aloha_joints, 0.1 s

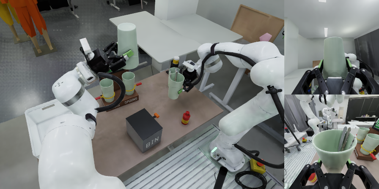R joints -3 -16 -11 -147 64 91 -132, 375 -258 219, -5 95 -31, 100 6 0, 77. L joints -9 -23 -6 -128 -118 85 106, 361 49 623, -19 -88 44, -98 22 0, 79. Camera -182 337 982, 59 -38 -72, -54 -84 1
[-0.162, -0.408, -0.098, -2.236, -2.052, 1.476, 1.852, 0.95, -0.060, -0.281, -0.199, -2.569, 1.111, 1.591, -2.310, 0.93]

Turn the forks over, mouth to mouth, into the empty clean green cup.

[-0.162, -0.408, -0.098, -2.236, -2.052, 1.476, 1.852, 0.46, -0.085, -0.206, -0.251, -2.518, 1.040, 1.518, -2.362, 0.44]
